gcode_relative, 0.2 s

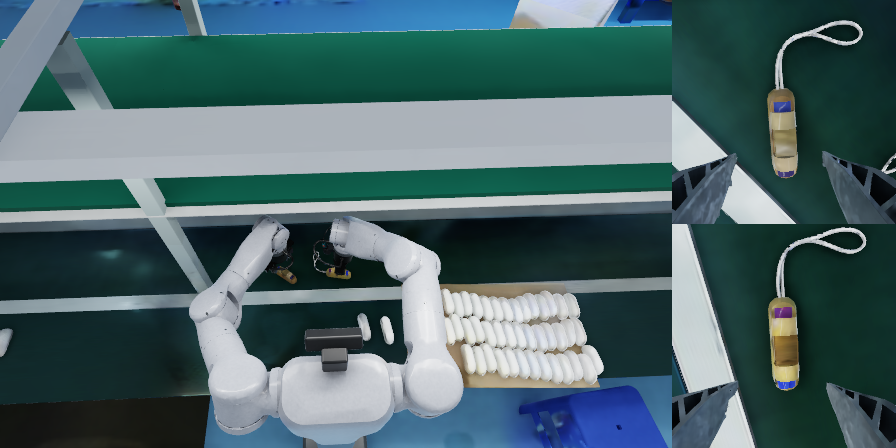R 511 -46 85, 8 3 -100, 97 -25 7, 57. L 518 172 83, 4 -1 -100, 76 -64 4, 58. Camera -173 9 1390, 55 -3 -83, -4 -100 0

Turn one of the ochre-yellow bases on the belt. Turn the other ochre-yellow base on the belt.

T1 G91 G1 X1.3 Y2.0 Z-1.5 A-0.4 B0.5 C0.7 S56.0
T2 G91 G1 X0.9 Y-2.1 Z-2.5 A0.0 B0.8 C0.6 S56.2
